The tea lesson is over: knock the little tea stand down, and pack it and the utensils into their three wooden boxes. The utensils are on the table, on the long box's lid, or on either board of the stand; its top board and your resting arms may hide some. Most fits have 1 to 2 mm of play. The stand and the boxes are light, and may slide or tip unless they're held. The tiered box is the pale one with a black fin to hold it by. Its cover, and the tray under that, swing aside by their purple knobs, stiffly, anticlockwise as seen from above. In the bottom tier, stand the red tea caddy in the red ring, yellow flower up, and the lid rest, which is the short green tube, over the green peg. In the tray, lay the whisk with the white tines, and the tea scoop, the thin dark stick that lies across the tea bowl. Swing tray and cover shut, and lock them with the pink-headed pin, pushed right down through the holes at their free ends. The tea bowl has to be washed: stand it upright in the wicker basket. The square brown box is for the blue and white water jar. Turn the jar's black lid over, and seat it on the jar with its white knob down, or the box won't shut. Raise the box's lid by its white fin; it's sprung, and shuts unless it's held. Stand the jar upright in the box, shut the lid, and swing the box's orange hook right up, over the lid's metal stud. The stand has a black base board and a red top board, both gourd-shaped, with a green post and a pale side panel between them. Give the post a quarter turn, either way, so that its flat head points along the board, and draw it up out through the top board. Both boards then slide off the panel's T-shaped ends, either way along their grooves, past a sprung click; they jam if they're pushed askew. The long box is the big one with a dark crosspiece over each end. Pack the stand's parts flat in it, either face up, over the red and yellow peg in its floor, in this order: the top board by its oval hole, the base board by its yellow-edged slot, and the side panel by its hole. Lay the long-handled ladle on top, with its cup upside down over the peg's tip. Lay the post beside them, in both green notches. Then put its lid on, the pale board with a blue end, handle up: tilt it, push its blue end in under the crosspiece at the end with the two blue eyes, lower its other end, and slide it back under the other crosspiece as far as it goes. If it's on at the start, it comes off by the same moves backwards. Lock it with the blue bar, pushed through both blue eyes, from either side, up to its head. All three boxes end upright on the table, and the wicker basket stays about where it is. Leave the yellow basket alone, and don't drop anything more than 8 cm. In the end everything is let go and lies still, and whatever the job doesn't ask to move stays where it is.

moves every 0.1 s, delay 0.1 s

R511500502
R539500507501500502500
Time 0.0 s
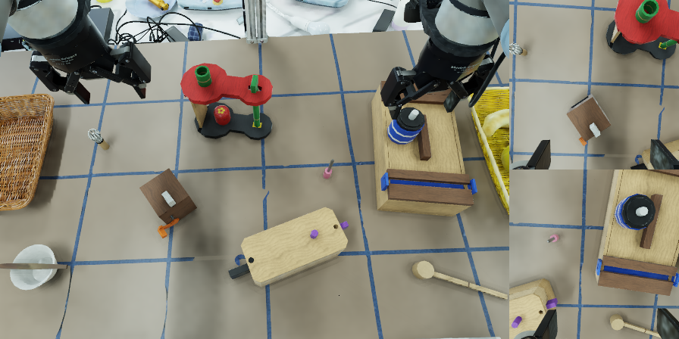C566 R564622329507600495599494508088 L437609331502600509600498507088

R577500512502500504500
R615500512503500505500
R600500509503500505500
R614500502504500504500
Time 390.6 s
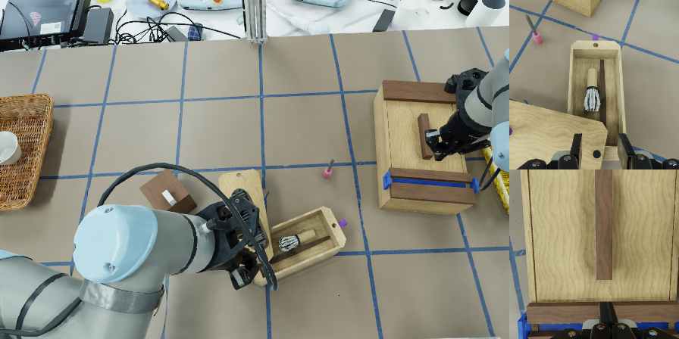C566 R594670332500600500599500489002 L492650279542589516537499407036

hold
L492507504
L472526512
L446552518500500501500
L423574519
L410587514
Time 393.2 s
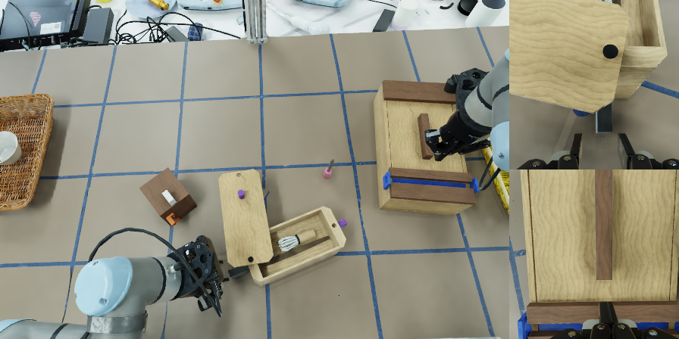C566 R594670332500600500599500489002 L472690272542589517537500407036

L501502497
hold
hold
hold
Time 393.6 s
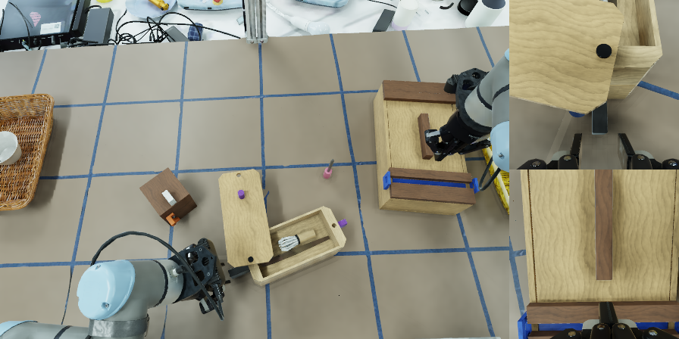C566 R594670332500600500599500489002 L473690271542589517537500407036

hold
R493500503
R474498508500498500498
R445496514500496500498
R409493518500493500498
R373491518500491500498
R392493513500493500498
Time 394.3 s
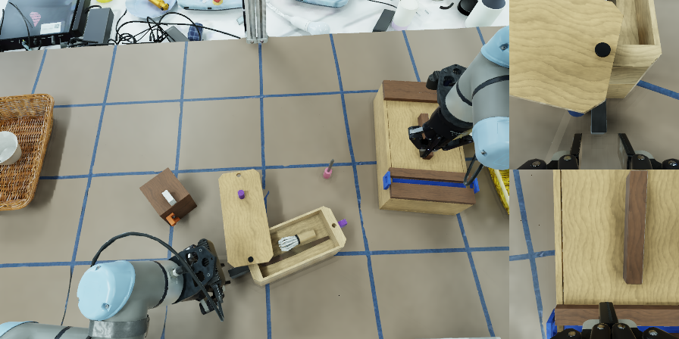C566 R583669335500600500600500492002 L473691271542589516537500407036

R368492505500491500498
R348491493500490500498
R375492491500492500498
R355492477500491500498
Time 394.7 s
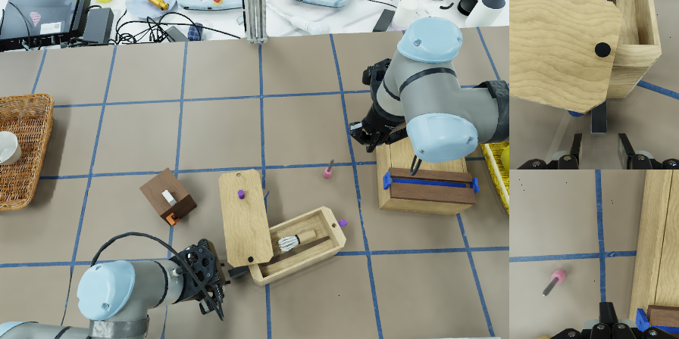C566 R551667337500600500600500500002 L473691271542589516537500407036

R393494479500493500498
R376493466500492500498
R367493453500492500498
R392494459500493500498
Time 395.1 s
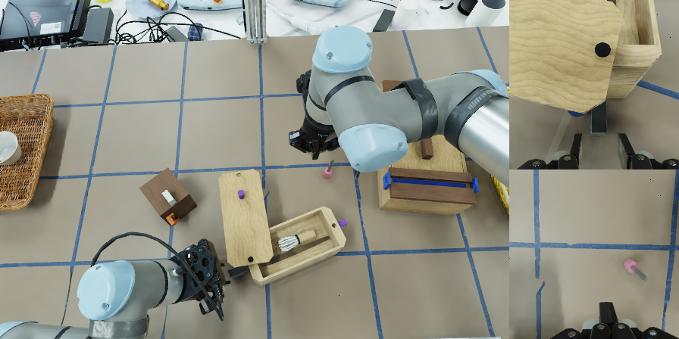C566 R521665331500600500600500507002 L473691271542589516537500407036

R391494451500493500498
R403495450500494500498
R421496456500495500498
R444498468500496500498
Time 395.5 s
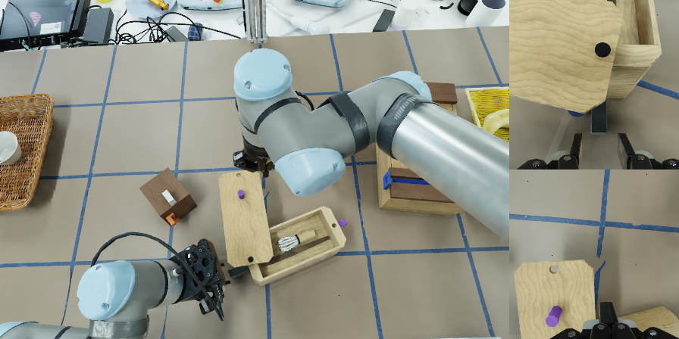C566 R494664320500600500599500513002 L473691271542589516537500407036

R466499480
R482499489
R491500495
R496500498
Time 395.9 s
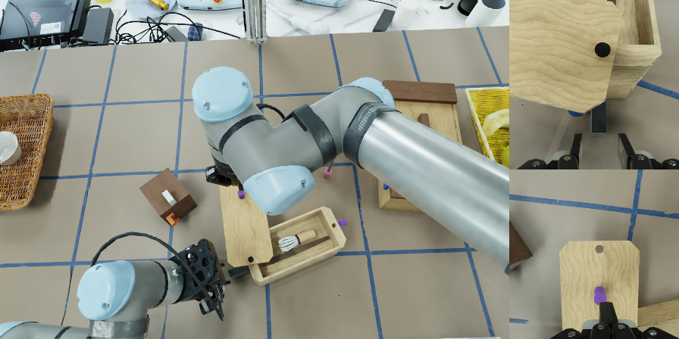C566 R484663314500600500599500515002 L473691271542589516537500407036

hold
hold
hold
hold
R500505500500501500532 L503504501
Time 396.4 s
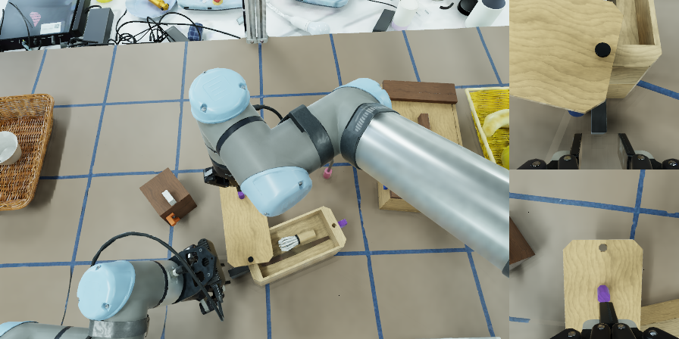C566 R483663313500600500599500515002 L473691271542589516537500407036

R500510500500501500532 L505509502
R500515500500500500532 L507513503
R500519499500500500532 L508516504
R500522499500500500516 L509518504
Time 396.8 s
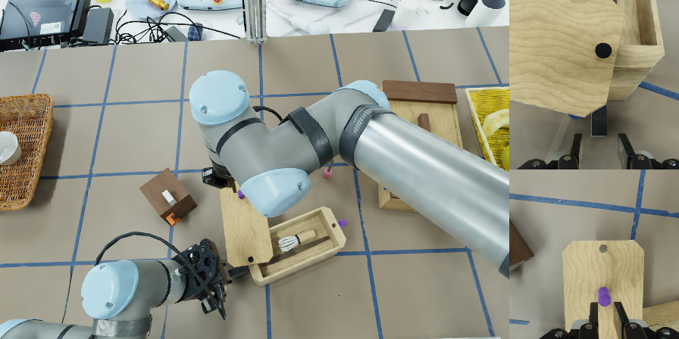C566 R483665313500600500599500515026 L474692271542589516537500407036

R500523499 L509520504
R501522499 L508519503
R501522499 L509520503
R501523499 L509520503
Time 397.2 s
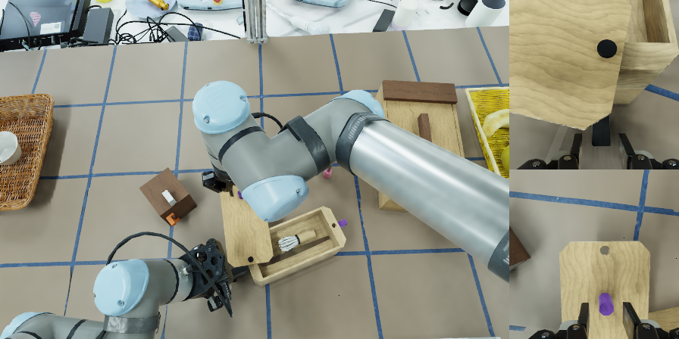C566 R483670313500600500599500515034 L476697272542589516537500407036

R501521500 L509518503
R501516500 L506514502
R501511500 L504509502
R501505500499500500466 L502504501501500500464
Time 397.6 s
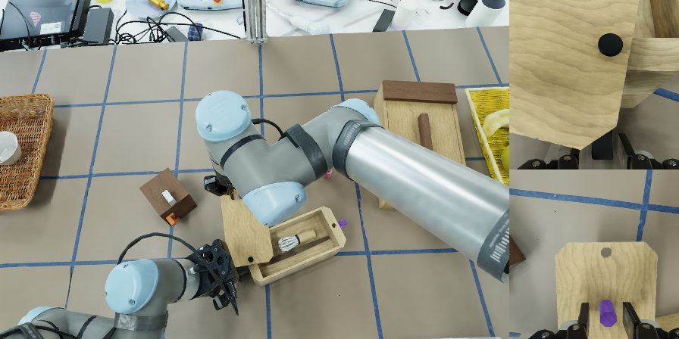C566 R483675313500600500599500515034 L478701273542589516537500407036

R501502500499500500466 L500501500501500500464
R501500500500500500466 L500500500500500500464
hold
R500499500500500500482 L499500499500500500480
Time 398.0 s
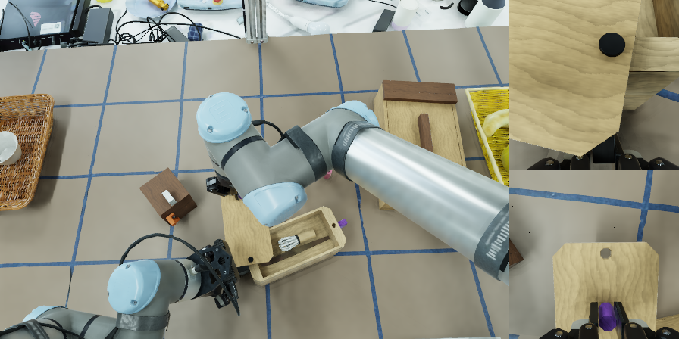C566 R483676313500600500599500515017 L478701273542589517537500407019

R500499500500500500485 L499500499500500500483
R506499500500505500485 L499500499500500500483
R512499501500509500485 L500500499500500500483
R514499501500511500490
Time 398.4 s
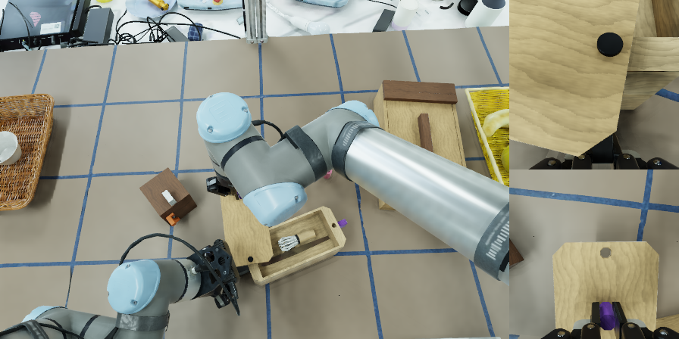C566 R483676313500600500599500514015 L478701273542589517537500407017

R519499501500514500490
R521499501500516500490
R519499501500514500490
R521499500500516500490
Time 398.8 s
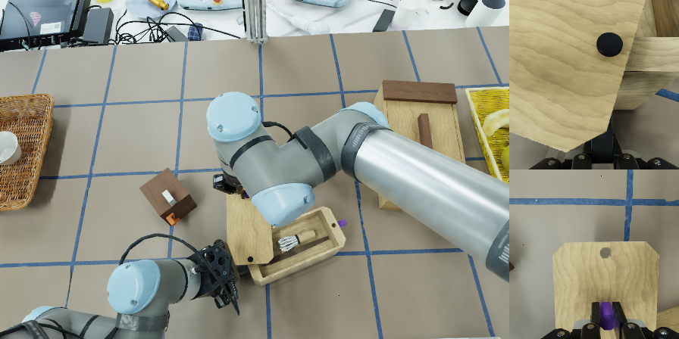C566 R487676314500600500600500503015 L478701273542589517537500407017

R522499499500516500490
R520499499500515500490
R521499498500516500490
R522498497500517500490
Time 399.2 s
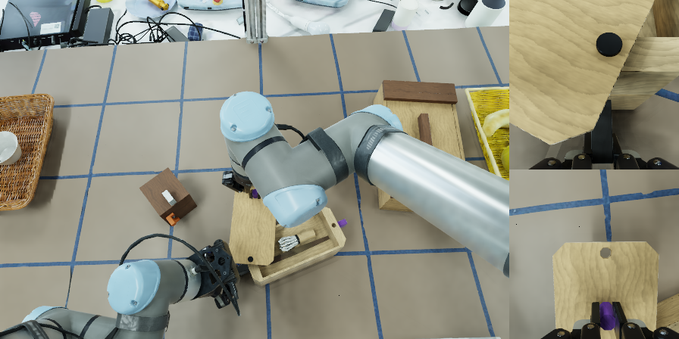C566 R492676313500600500600500490015 L478701273542589517537500407017

R519498497500515500490
R520498496500516500490
R521498495500516500490
R519498495500515500490
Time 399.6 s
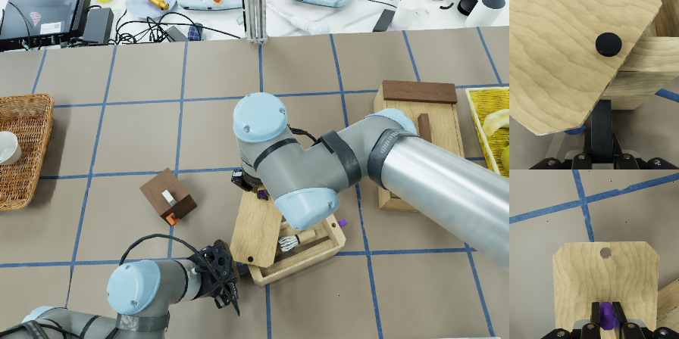C566 R497676313500600500597500478015 L478701273542589517537500407017

R520499494500516500490
R521499493500517500490
R518499494500515500490
R519499493500516500490
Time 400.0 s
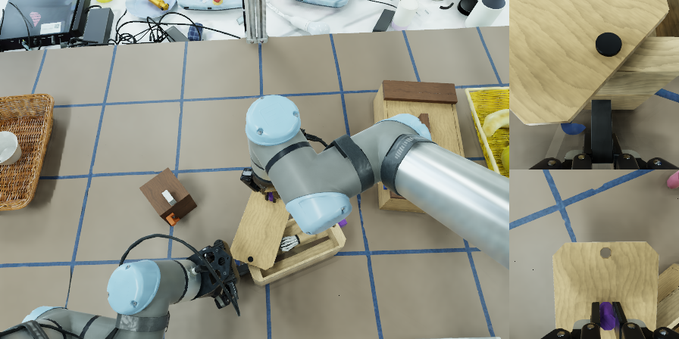C566 R501676311500600500594500465015 L478701273542589517537500407017

R520499491500516501490
R518499492500515501490
R519499491500516500490
R519499489500517500490
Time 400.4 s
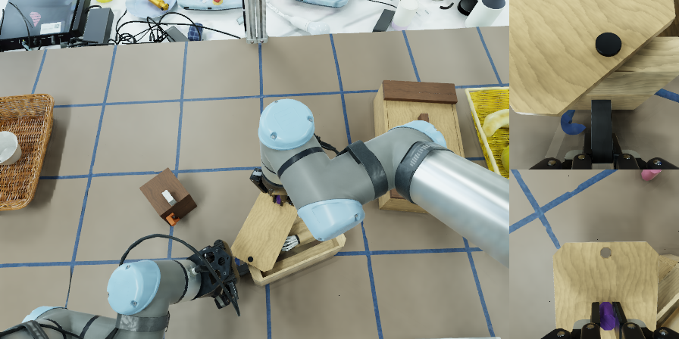C566 R505676309500600500588500453015 L478701273542589517537500407017

R517499490500515500490
R517499489500516500490
R518499488500516500490
R516499489500515500490
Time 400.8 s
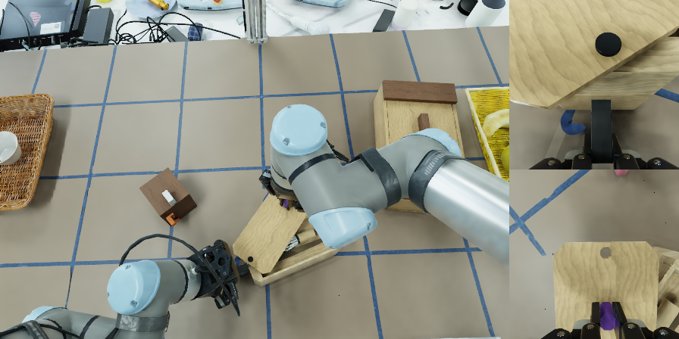C566 R509676307500600500581500442015 L478701273542589517537500407017

R516499487500516500490
R517499486500517500490
R515499487500515500490
R515499486500515500490
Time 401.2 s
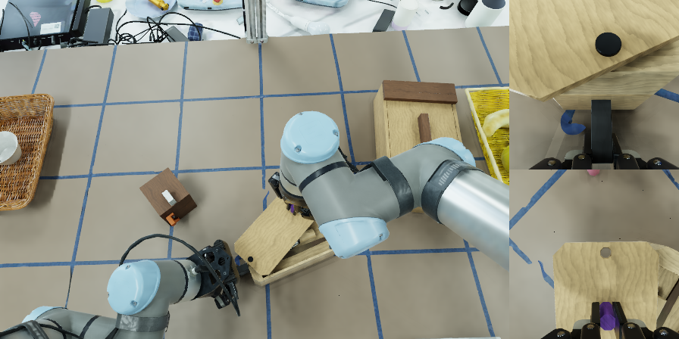C566 R513676304500600500573500432015 L478701273542589517537500407017

R514499486500515500490
R514499486500515500490
R513499486500515500490
R512499486500514500490
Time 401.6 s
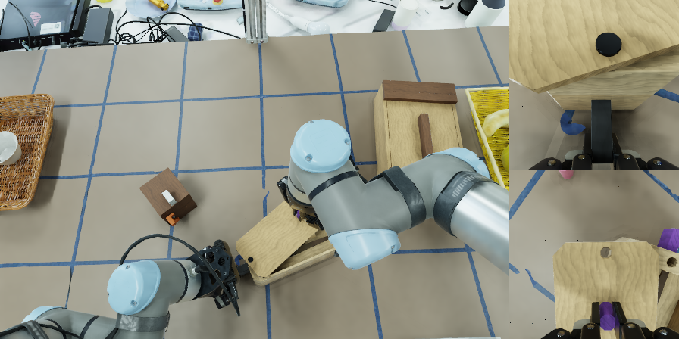C566 R516676301499600500564500423015 L478701273542589517537500407017

R511499487500513500490
R510499488500512500490
R508499488500511500490
R508499489500510500490
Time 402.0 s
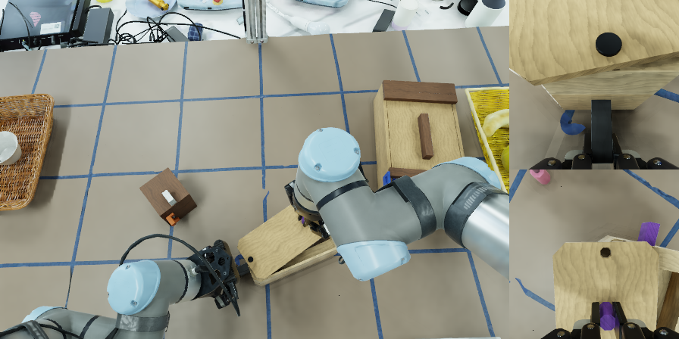C566 R519676297499600500555500417015 L478701273542589517537500407017

R507499490500509500490
R506499491500508500490
R505499491500508500490
R505499492500507500490
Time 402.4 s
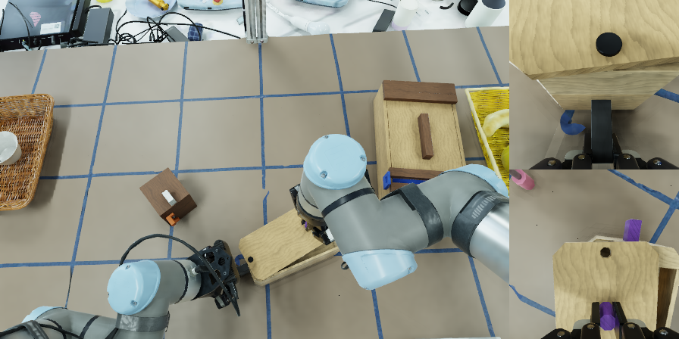C566 R520676295499600500549500413015 L478701273542589517537500407017

R504499493500506500490
R504499494500505500490
R503499495500505500490
R503499495500505500490
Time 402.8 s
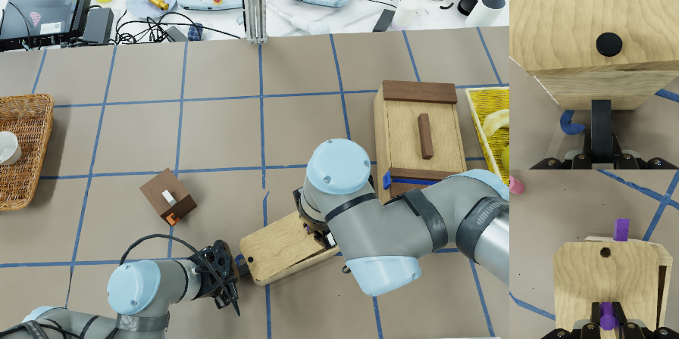C566 R521676293499600500544500410015 L478701273542589517537500407017

R503499495500504500490
R503499495500504500490
R503499495500504500490
R502499496500504500490
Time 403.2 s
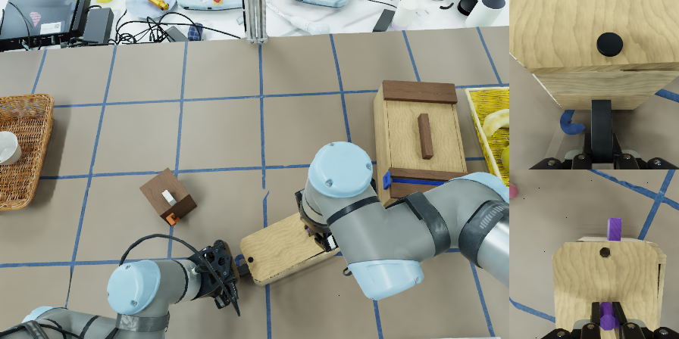C566 R521676292499600500541500409015 L478701273542589517537500407017

R502499496500504500490
R502499496500503500490
R502499496500503500490
R502499495500503500490
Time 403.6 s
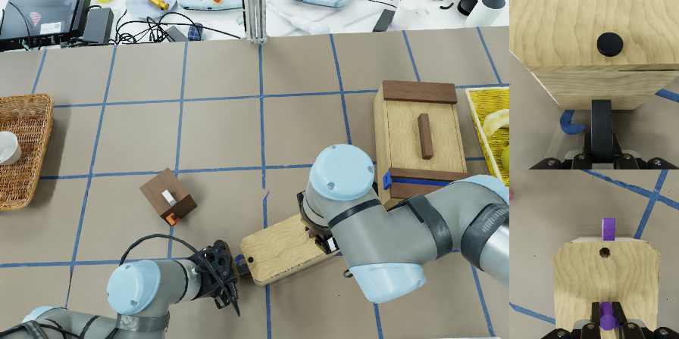C566 R522676291499600500538500408015 L478701273542589517537500407017

R502499495500503500490
R502499495500504500490
R502499496500503500490
R502499497
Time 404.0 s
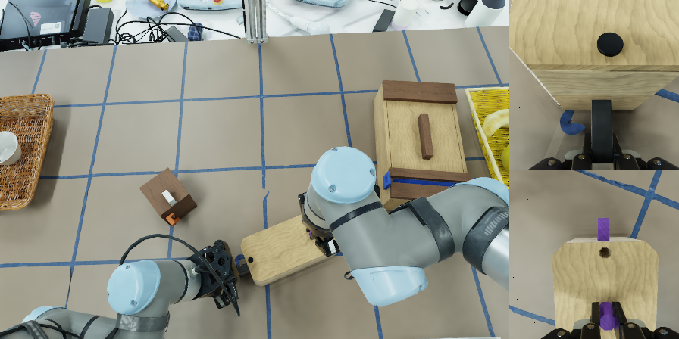C566 R522676290499600500536500407015 L478701273542589517537500407017

R502499498
R501499498
hold
hold
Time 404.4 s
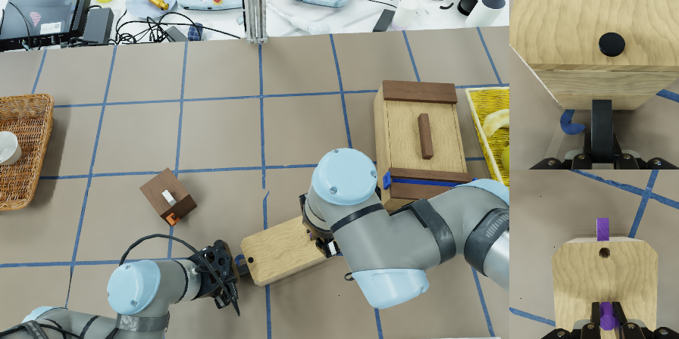C566 R522676290499600500535500406015 L478701273542589517537500407017

hold
R501499499500500499518 L500500501500500500520
R501499499500500499518 L500500501500500500520
R501499499500500499518 L500500501500500500520
R501499499500500500518 L500500501500500500520
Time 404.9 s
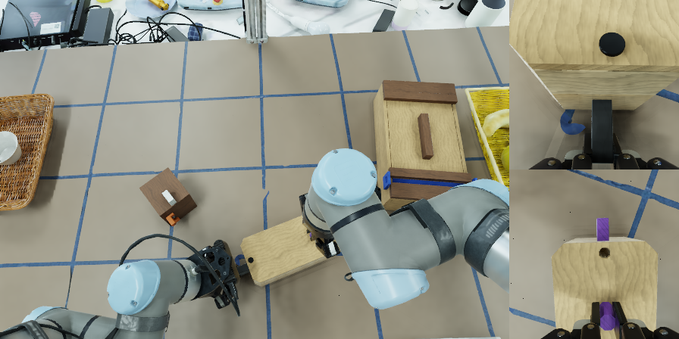C566 R522676290500600500534500406019 L478701273542589517537500407022

R500499500500500500510 L500500500500500500511
hold
R500487500 L496491499
R500474500 L492482497
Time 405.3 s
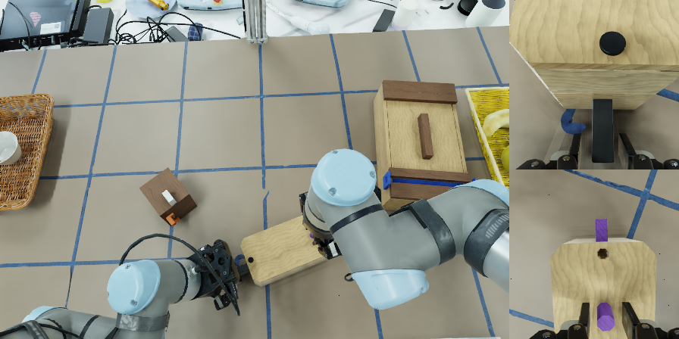C566 R523676290500600500534500406033 L478701273542589517537500407037

R500474500 L490478496
R500479500 L490477495
R500487500 L491480495
R500492500 L492482496
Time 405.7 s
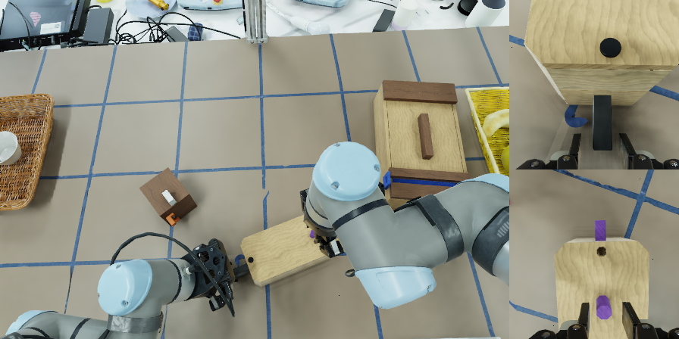C566 R523671290500600500534500406034 L476697272542589517537500407037

R500496501 L493485497
R500497501 L495486497
R499498501 L497487498
R500498501 L498488499
